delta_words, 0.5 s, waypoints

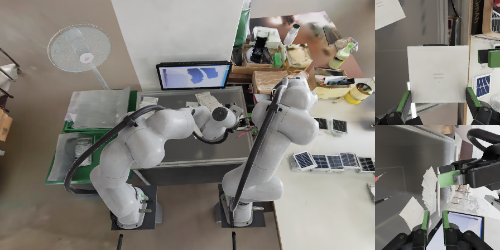R 360 1046 600, -89 46 -7, -46 -89 -5, 25. L 286 1082 542, 44 87 23, 89 -46 5, 90. Camera 1246, -1 89 46, 100 1 0

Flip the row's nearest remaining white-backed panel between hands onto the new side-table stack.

R left 8 up 1 away 3 tipnear 1 cw 3 open 1 L right 0 close 10
